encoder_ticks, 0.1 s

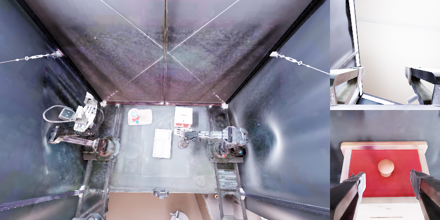R joints -10 0 31 -29 59 -80, 152 -161 102, 41 -5 -91, 9 100 -1, 45. L joints 0 -45 20 -16 -52 4, 62 313 752, 25 -22 94, -96 7 27, 64. Camera -202 0 1256, 42 -1 -91, 1 -100 1
1933,2048,2403,1718,2720,1136,45,2048,1532,2273,1866,1453,2099,64

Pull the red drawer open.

1929,2052,2401,1717,2716,1138,46,2048,1532,2273,1866,1453,2099,64
